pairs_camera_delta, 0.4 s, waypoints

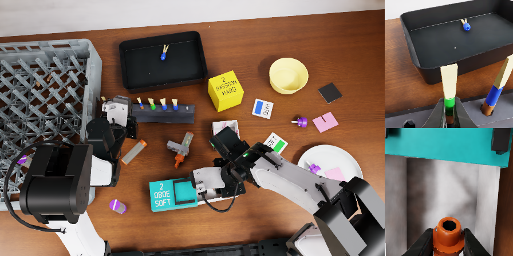R 66 157 886, -33 40 86, -24 -91 33, 25. L -186 -63 944, 21 -73 65, 98 20 -9, 8. Camera 915, -1 -36 -93

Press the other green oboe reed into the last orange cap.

R: position x=+1 y=+10 z=+5 rotation rx=-0.4 ry=-0.1 rz=-2.1 grip=-4 | L: position x=+0 y=-1 z=+0 rotation rx=-0.5 ry=-0.5 rz=-0.4 grip=-6
